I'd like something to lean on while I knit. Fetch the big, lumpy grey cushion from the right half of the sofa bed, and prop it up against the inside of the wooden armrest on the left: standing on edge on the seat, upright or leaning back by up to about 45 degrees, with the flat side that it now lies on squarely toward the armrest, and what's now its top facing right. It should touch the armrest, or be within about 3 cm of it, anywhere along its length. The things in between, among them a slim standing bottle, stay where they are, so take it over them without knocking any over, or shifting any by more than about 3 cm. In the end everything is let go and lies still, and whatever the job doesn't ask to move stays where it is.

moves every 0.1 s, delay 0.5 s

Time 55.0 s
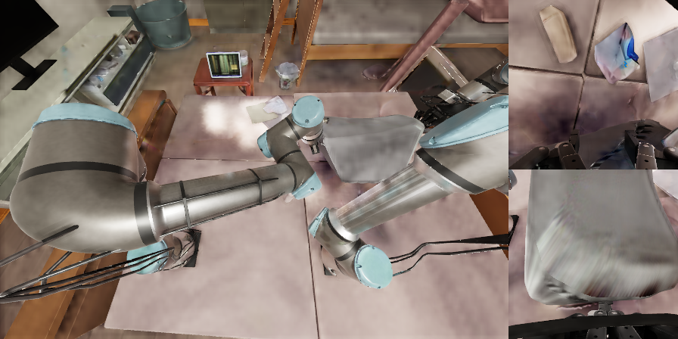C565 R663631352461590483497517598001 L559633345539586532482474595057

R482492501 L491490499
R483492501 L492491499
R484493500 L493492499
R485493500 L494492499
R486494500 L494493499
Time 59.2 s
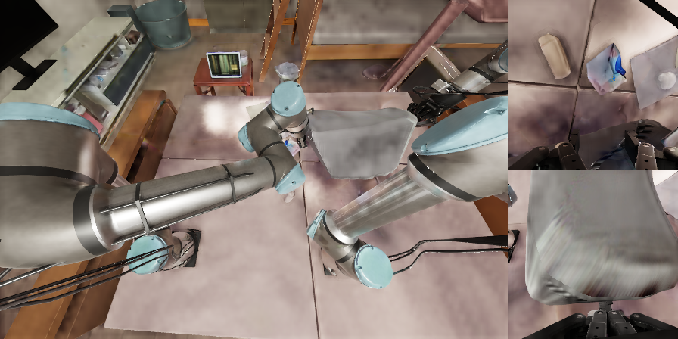C565 R649624354461590483497517598001 L545626347539586531482474595057

R475498499 L484495501
R475498499500501501500 L484496501500502499500
R473498498 L482496502
R472498498500502501500 L480496503500503498500
R471498498 L479496504500503498500
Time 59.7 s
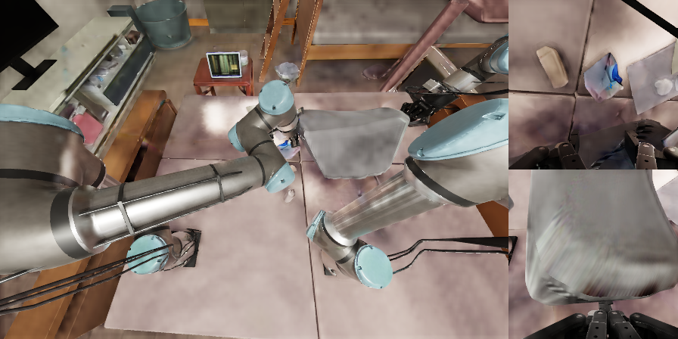C565 R642623354461590483498517598001 L537625348539587531483474595057

R470498498500503501500 L479496504500503498500
R470498498 L478496504500503499500
R470498498 L478496504
R476498498 L484496502
R476498497500502501500 L484496503500502499500
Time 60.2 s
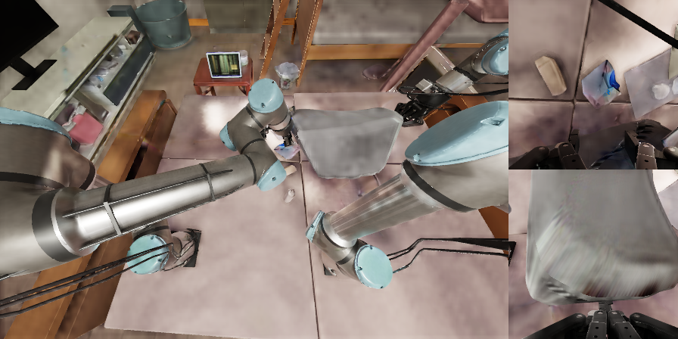C565 R636623353460590483499517598001 L531625349540587530485474595057

R476498497500503501500 L484496504499503499500
R474498496500503501500 L483496505499504498500
R472498496500504501500 L481496506500504498500
R471499495500504501500 L480497506500504499500
R471499495500504501500 L480496506500504499500
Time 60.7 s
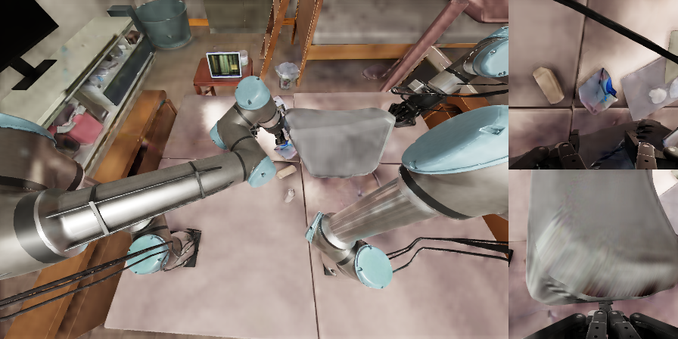C565 R629623353460590484501518598001 L525625350540587530486474596057

R471499495500503501500 L480496506500504499500
R471498495500503501500 L479496506500504499500
R476498496 L485496504500503499500
R476498496500503501500 L485497504500504499500
R475498495501503501500 L484497505500504499500
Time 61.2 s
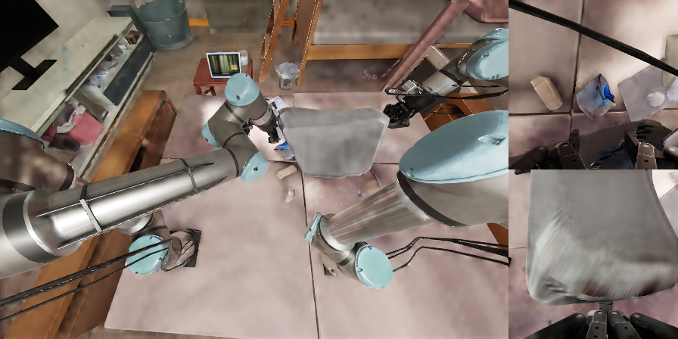C565 R623623352460590486505518598001 L519625353541587528489474596057

R474498494501504501500 L483497506500505499500
R472498493501504501500 L481497507500505499500
R471498493500505501500 L481497507500505499500
R471499493500505501500 L480497508499506499500
R470499493500505501500 L480497508499506499500
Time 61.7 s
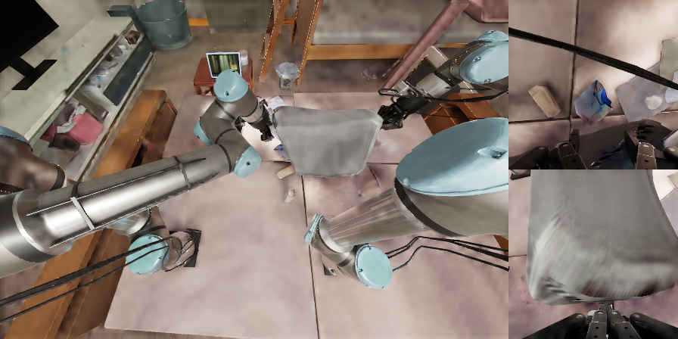C565 R617623351459590487508518598001 L513625355542587527492474596057

R470499493500505501500 L480497508499506499500
R471498492500505501500 L481496508500506498500
R471498492500505501500 L482496508500506498500
R471498491501505501500 L482495508500506498500
R471499491501505501500 L482496508500506499500
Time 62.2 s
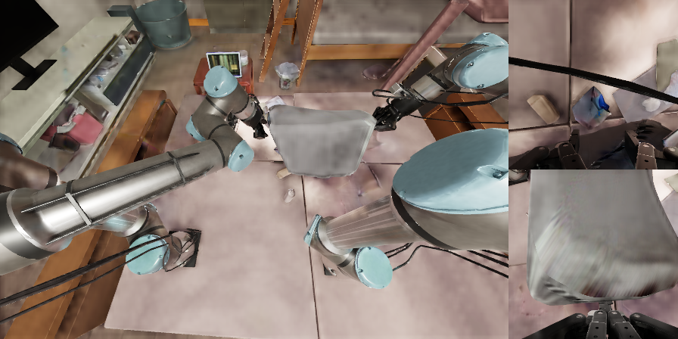C565 R610623349459590489512518598001 L506625358543587525497474597057

R471499491501505501500 L482496508500506499500
R471499491500505501500 L483496508500506499500
R471499491500506501500 L483496508500506499500
R472498491500506501500 L483496508500506499500
R477498493500504501500 L488497506500505499500
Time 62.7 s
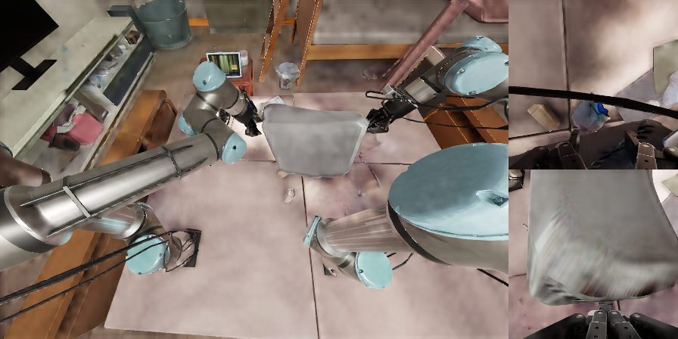C565 R603623347458590491517518597001 L500625361545587522502474597057

R477498492500504501500 L489497506500505499500
R477498492500504501500 L489497506499505499500
R475498491500505501500 L488497506499506499500
R474498490500505501500 L487496507499506499500
R473498490500506502500 L486496507499506499500
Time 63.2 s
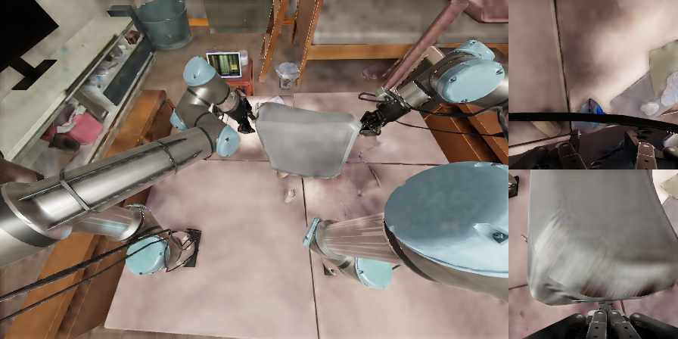C565 R596623344458590493523518596001 L493625364546587520507474596057

R473498489500506502500 L486496507499507499500
R472498489500506502500 L486496507499507499500
R472498489500506501500 L486496507499507499500
R478498492500504501500 L490497505499505499500
R478498492500504501500 L491496505499505499500
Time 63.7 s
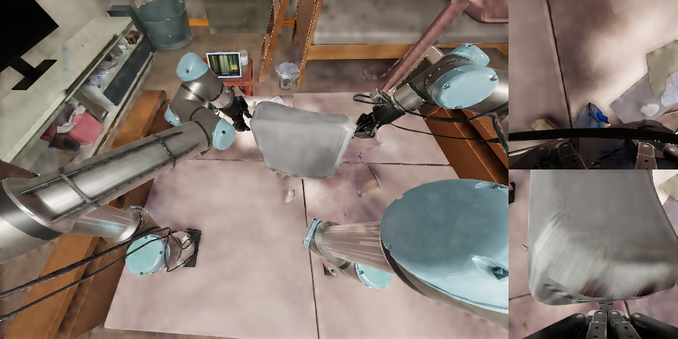C565 R590623342457590495527518594001 L489625366547587517512475596057

R478498492499504501500 L491496505498505500500
R476498491499505502500 L490496506498506500500
R474497490499505502500 L489495506498506500500
R474497489499506502500 L489495506498506500500
R473497489499506502500 L488495506498506500500
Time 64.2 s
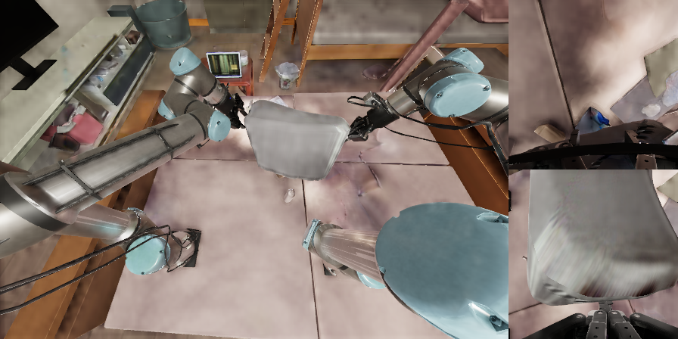C565 R584623339457590497532519593001 L484624369548587514518475595057

R473497489499506502500 L488496506498506500500
R473497489499506502500 L488496506498507500500
R478497492499504502500 L492496504498505499500
R478497491499504502500 L492496504498505499500
R478497491499504502500 L493495503498505499500
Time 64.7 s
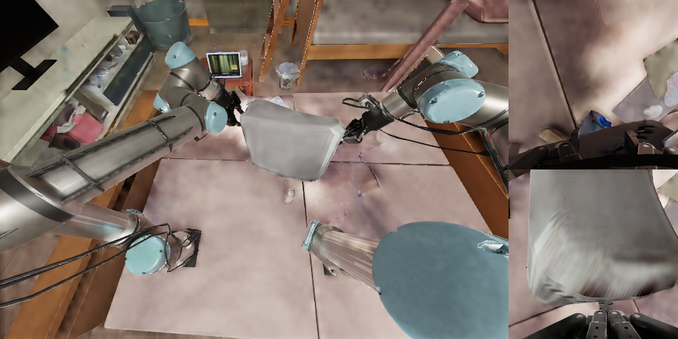C565 R578623336456590498537521591001 L480624371547588510523477595057

R477497490499505502500 L492495504498506500500
R475497489499505502500 L491495504498506500500
R474497489499506502500 L491495504497506500500
R474497489499506502500 L491495504497506500500
R474497489499506502500 L491495504497506500500
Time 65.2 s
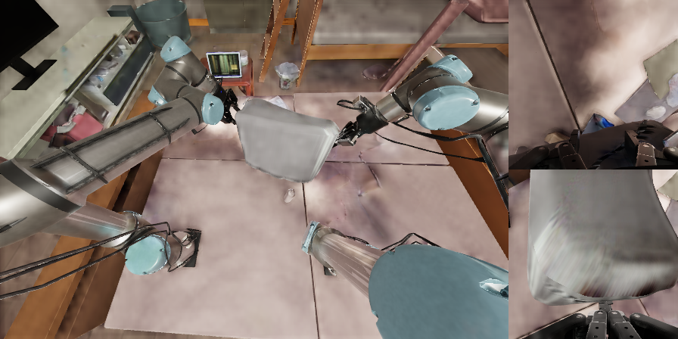C565 R572622333455589498541523588001 L476623373547588506528479594057

R474497489499506502500 L491495504497507500500
R479497491499504502500 L494495503498505500500
R479497491499504502500 L494495502498505500500
R478497491499504502500 L494495502498505500500
R477497490499505503500 L493495502498506500500
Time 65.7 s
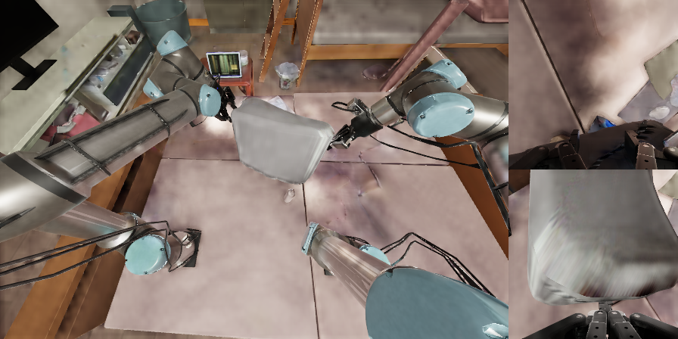C565 R566622330454589499546525585001 L472622375546589501533481593057

R475497490498505503500 L492495502497506501500
R475496489498506503500 L492495502497506501500
R474496489498506503500 L492495502497506501500
R474496489499506503500 L492495502497506501500
R474496489499505503500 L492495503497506500500
